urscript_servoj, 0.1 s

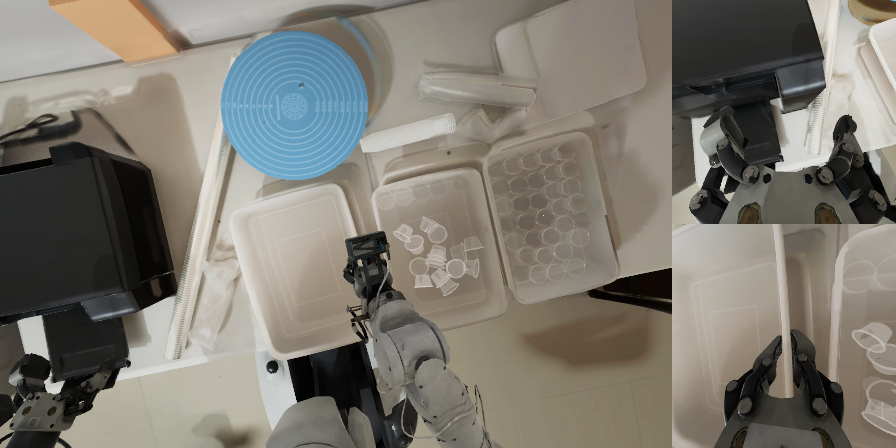R joints -96 -74 80 -121 -70 21 62, 393 -187 73, 63 16 -76, -2 -98 -22, 7. L joints 110 -80 -121 -133 52 -29 -61, 353 342 195, 77 -22 -60, -27 -96 0, 120. Camera 481 -164 710, -4 0 -100, -25 -97 0
servoj([-1.6819, -1.2955, 1.4039, -2.1137, -1.2134, 0.3600, 1.0740]) # right
rq_move(241) # right
servoj([1.9151, -1.3885, -2.1098, -2.3182, 0.9071, -0.5067, -1.0722]) # left
rq_move(0) # left

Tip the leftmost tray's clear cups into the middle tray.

servoj([-1.6858, -1.2951, 1.3724, -2.0788, -1.2524, 0.3685, 1.0406]) # right
rq_move(255) # right
